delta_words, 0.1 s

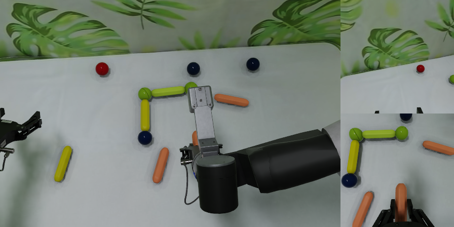R 63 763 271, -4 86 51, 100 0 8, 21. L -317 683 313, 12 58 80, 99 0 -14, 70. Camera 830, 0 91 42, 100 0 0

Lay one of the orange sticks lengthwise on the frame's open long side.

R left 6 down 2 near 2 cw 2 close 7
